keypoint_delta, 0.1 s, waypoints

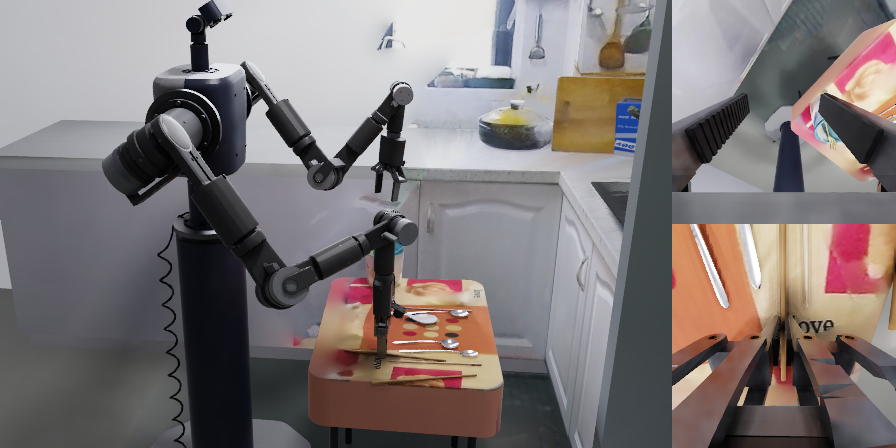R 113 909 1593, 0 100 1, -19 1 -98, 6. L 155 705 2180, -9 100 2, 57 7 -82, 74. Camera 926, 0 34 94, 100 0 0

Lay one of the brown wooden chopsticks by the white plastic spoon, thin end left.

R501496501497499492499499503 L498501501500500499500500499
